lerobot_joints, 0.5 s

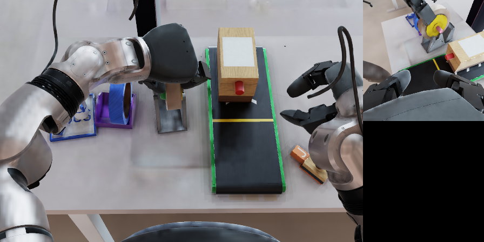R joints -35 -37 15 -26 -42 87 55, 319 -147 186, 18 70 -69, 94 -32 -8, 35, tips -12 54 128, -13 97 125, -47 34 57. L joints -77 37 -69 38 38 -36 2, 379 33 144, 6 1 -100, 16 -99 0, 24, tips 24 62 120, 28 93 125, 51 33 44. Camera -14 10 694, 51 1 -86, 3 -100 0
{"right_j1.pos": -34.6, "right_j2.pos": -37.5, "right_j3.pos": 15.4, "right_j4.pos": -25.8, "right_j5.pos": -41.8, "right_j6.pos": 86.8, "right_j7.pos": 54.7, "right_grip.pos": 37, "right_thumb_x.pos": -12.1, "right_thumb_y.pos": 53.8, "right_thumb_z.pos": 127.9, "right_index_x.pos": -12.9, "right_index_y.pos": 97.1, "right_index_z.pos": 125.0, "right_middle_x.pos": -47.3, "right_middle_y.pos": 34.4, "right_middle_z.pos": 56.9, "left_j1.pos": -76.6, "left_j2.pos": 37.0, "left_j3.pos": -69.1, "left_j4.pos": 37.6, "left_j5.pos": 38.4, "left_j6.pos": -35.9, "left_j7.pos": 1.9, "left_grip.pos": 25, "left_thumb_x.pos": 24.3, "left_thumb_y.pos": 61.5, "left_thumb_z.pos": 119.9, "left_index_x.pos": 28.3, "left_index_y.pos": 93.2, "left_index_z.pos": 124.9, "left_middle_x.pos": 51.1, "left_middle_y.pos": 33.3, "left_middle_z.pos": 44.5}

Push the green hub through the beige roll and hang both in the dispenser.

{"right_j1.pos": -34.6, "right_j2.pos": -37.5, "right_j3.pos": 15.4, "right_j4.pos": -25.8, "right_j5.pos": -41.8, "right_j6.pos": 86.8, "right_j7.pos": 54.7, "right_grip.pos": 42, "right_thumb_x.pos": -12.0, "right_thumb_y.pos": 54.5, "right_thumb_z.pos": 127.7, "right_index_x.pos": -12.7, "right_index_y.pos": 96.3, "right_index_z.pos": 124.8, "right_middle_x.pos": -47.3, "right_middle_y.pos": 34.4, "right_middle_z.pos": 56.9, "left_j1.pos": -73.3, "left_j2.pos": 35.0, "left_j3.pos": -71.2, "left_j4.pos": 40.6, "left_j5.pos": 42.7, "left_j6.pos": -34.4, "left_j7.pos": 7.9, "left_grip.pos": 0, "left_thumb_x.pos": 24.3, "left_thumb_y.pos": 61.7, "left_thumb_z.pos": 119.8, "left_index_x.pos": 28.4, "left_index_y.pos": 93.5, "left_index_z.pos": 125.0, "left_middle_x.pos": 51.1, "left_middle_y.pos": 33.3, "left_middle_z.pos": 44.4}
